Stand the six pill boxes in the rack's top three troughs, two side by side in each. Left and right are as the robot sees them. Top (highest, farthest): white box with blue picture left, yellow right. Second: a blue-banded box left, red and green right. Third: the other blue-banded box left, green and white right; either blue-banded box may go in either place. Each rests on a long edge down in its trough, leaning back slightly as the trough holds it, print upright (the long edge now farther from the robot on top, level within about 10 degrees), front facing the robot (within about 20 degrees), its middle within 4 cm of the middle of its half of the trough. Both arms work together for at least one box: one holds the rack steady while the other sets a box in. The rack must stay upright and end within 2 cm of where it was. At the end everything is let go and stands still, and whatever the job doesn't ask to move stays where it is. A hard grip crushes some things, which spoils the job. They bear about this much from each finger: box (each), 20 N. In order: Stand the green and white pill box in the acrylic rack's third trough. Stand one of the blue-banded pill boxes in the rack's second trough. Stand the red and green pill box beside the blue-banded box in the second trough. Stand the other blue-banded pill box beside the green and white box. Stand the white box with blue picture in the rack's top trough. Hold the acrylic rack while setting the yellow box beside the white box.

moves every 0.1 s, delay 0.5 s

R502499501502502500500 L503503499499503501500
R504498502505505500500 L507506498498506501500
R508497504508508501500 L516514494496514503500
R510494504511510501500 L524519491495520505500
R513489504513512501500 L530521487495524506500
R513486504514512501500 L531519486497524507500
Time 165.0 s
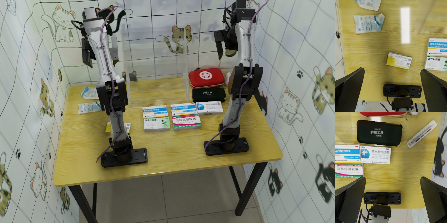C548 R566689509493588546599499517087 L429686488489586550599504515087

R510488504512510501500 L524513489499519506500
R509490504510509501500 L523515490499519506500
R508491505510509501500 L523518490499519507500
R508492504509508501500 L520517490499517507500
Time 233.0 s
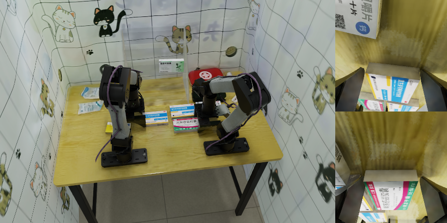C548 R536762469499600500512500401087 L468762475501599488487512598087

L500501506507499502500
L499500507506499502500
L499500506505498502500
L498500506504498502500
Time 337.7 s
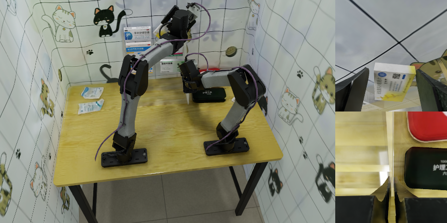C548 R524744513491566575599500512004 L503671556494502600579562504073

L505490470
L500487473
L497490475500497501500
R500499500501500500540 L496494477499497502500
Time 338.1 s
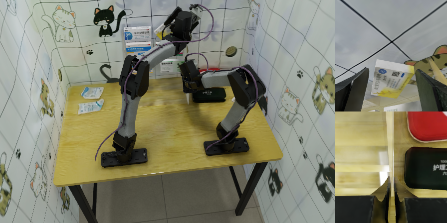C548 R524744513491566575599500512004 L507673553494502600579562503073

R500499500501500500540 L496499479498498503500
R504504497499500498532 L496501481497498504500
R512516489495499493506 L495501482497498504500
R512516487495499493500 L495501483497498504500
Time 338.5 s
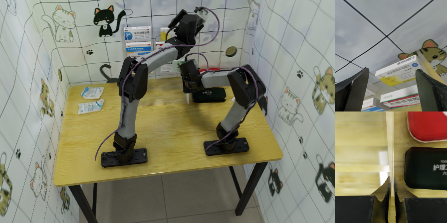C548 R524744513491566575599500512004 L511669544495501600579561503072

R512515486495499493500 L495503483496498505500
R513509481495500493500 L495505485496499505500
R514504474495499493500 L495507486495499505500
R515499467495500493500 L495508488495499505500
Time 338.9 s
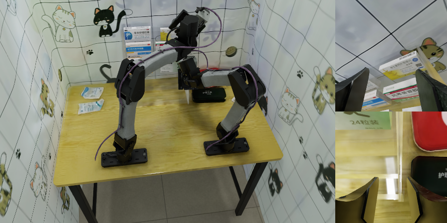C548 R521740516487561578599506512046 L512666538494499600580559505072

R517498464494501492500 L496509490495499505500
R519503466493502491500 L496509492496499506500
R520509472493502490500 L496510494496499506500
R520509476493503490500 L496510494496499506500
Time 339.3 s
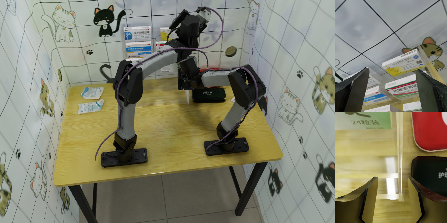C548 R521739515486561578599506512048 L512663533494498600581559506072

R519508478494502491500 L496508493496499505500
R517506480495502492500 L495507493496499505500
R516503482496502492500 L495506493496499505500
R515505485496502492500 L495507494496499505500
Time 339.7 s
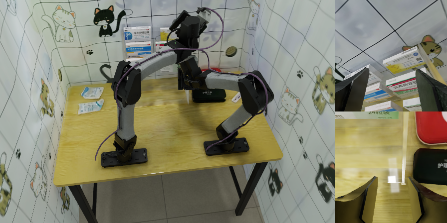C548 R521733508484560578599508515048 L512663531494499600581559506072

R515506487496502492500 L496507493496499505500
R514505489497502493500 L496508492496500506500
R513504491497502493500 L496507491496500506500
R513504492497502493500 L496507491496499505500
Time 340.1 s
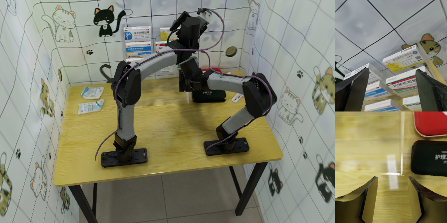C548 R522732504485561577599507514048 L513663530493499600581559506072

R513505493497502493500 L496507493496499505500
R512504493498502493500 L496509495496499506500
R512505493498501493500 L495509497496499506500
R510504494498501494500 L495509497496499506500
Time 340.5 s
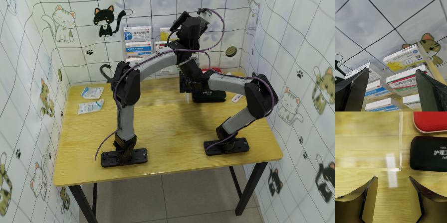C548 R522732502485562577599506514048 L513662528493499600581559506072

R508503496498501496500 L495509497496500506500
R505502497499500497500 L495509497496500506500
R503501499 L496508498496500505500
L498505499497500504500
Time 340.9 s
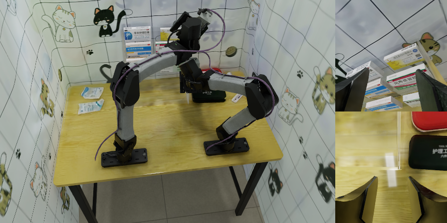C548 R523733502487563576599505513048 L513662527493498600581558506072

L499504500498500503500
hold
hold
hold
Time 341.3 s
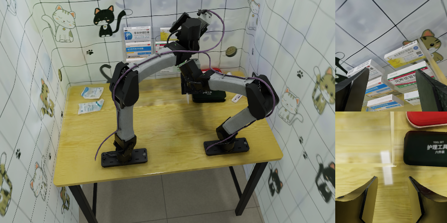C548 R525733500490565576599501512048 L512663526493500600580560506072

hold
hold
hold
hold
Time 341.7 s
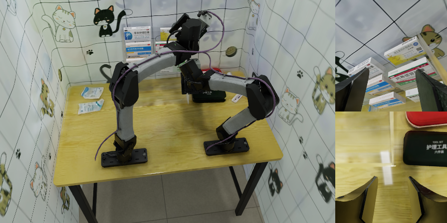C548 R525733500490565576599501512048 L512664526493502600578562504072

hold
hold
hold
hold
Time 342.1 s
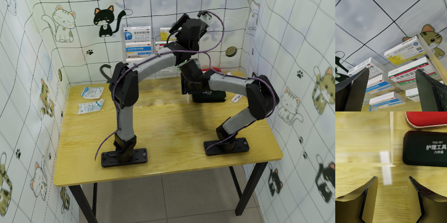C548 R526733500490565576599500512048 L512664526493502600578563504072

hold
hold
hold
hold
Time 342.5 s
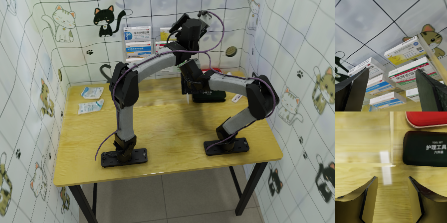C548 R526733500490565576599500512048 L512664526493502600578563504072

hold
hold
hold
hold
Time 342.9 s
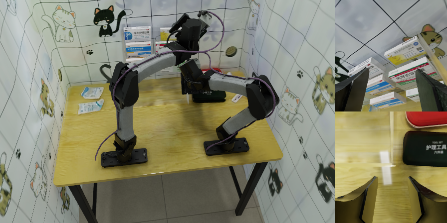C548 R526733500490565576599500512048 L512664526493502600578563504072

hold
hold
hold
hold
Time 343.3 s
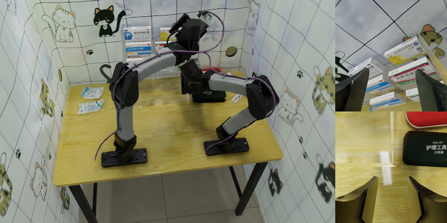C548 R525733500490565576599500512048 L512664526493502600578563504072

done
